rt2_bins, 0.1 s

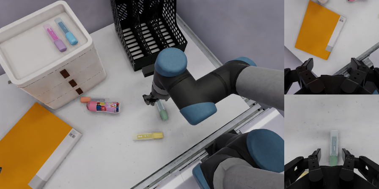R 313 -179 72, 1 0 -100, -19 -98 -1, 48. L 330 307 324, -2 1 -100, -65 -76 0, 85. Camera 152 7 744, 30 -20 -93, -53 -85 1

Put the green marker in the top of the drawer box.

0 128 128 128 128 128 128 111 128 128 128 128 128 128 0
